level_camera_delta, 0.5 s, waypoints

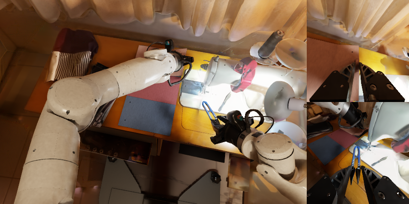R 211 703 231, -32 71 63, 89 0 46, 26. L 115 760 521, 45 69 57, 89 -43 -18, 8. Camera 800, -1 92 40, 100 1 0

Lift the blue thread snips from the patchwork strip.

R500500500500500500474 L503511499500501501492
